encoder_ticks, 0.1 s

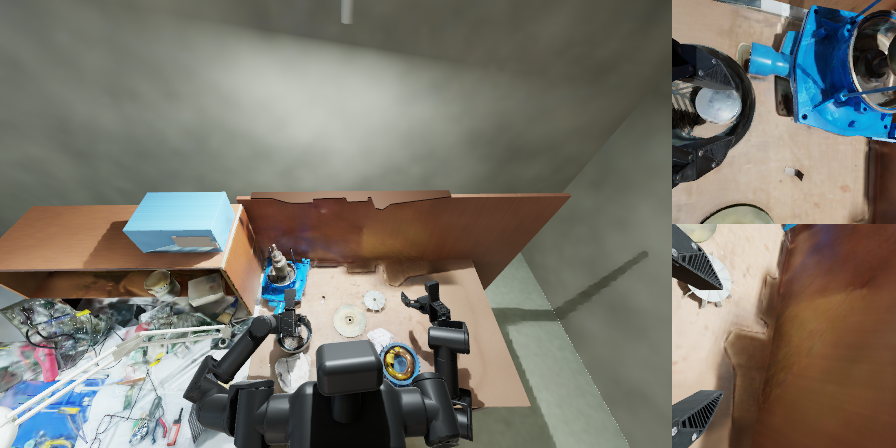R joints 3 -20 -20 -139 -3 76 36, 486 -335 199, 80 21 -56, 26 -97 1, 108. L joints -17 47 -27 -124 121 47 88, 394 199 104, 41 1 -91, 5 -100 1, 58. Camera -69 24 1301, 65 -1 -76, -2 -100 0
2082,1825,1818,468,2013,2910,2453,108,1852,2579,1736,641,3422,2579,3045,58

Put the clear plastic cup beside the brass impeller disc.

2082,1825,1818,468,2013,2910,2453,108,1867,2635,1697,614,3407,2510,3006,71
